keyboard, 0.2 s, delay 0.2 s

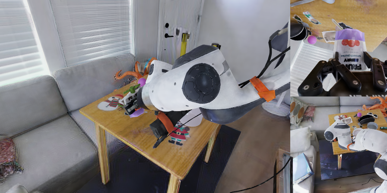R -33 324 498, -38 57 73, -74 28 -61, 60. Camera 429, 0 52 85, 100 -1 0

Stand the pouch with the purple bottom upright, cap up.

> d2 f7 s1 e2 j3 x40
